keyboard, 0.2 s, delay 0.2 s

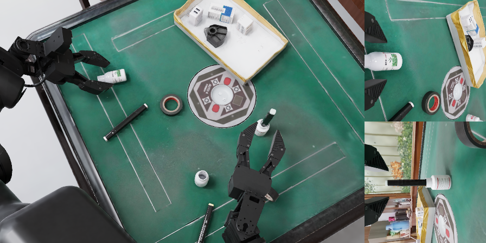R 193 813 248, 36 26 90, -93 0 37, 46. L -210 932 452, 69 71 15, 22 0 -98, 63. Camera 968, 0 95 32, 100 0 0

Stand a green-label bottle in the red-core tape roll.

L> f2 x1
